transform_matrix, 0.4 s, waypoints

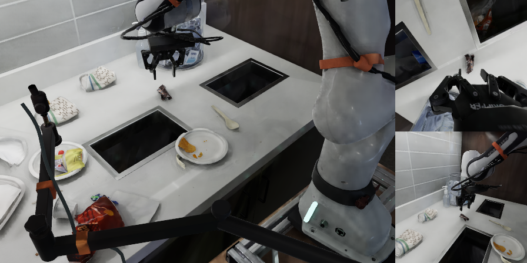R 653 4 77, 1 1 -100, 40 92 1, 61. Camera -218 600 726, 58 -49 -65, -64 -77 1
matrix: -0.916 0.402 0.009 0.653 0.402 0.916 0.005 0.004 -0.007 0.008 -1.000 0.077; gripper: 0.061

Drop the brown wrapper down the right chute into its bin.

matrix: -0.935 0.355 0.001 0.657 0.355 0.935 0.004 0.012 0.001 0.004 -1.000 0.015; gripper: 0.060
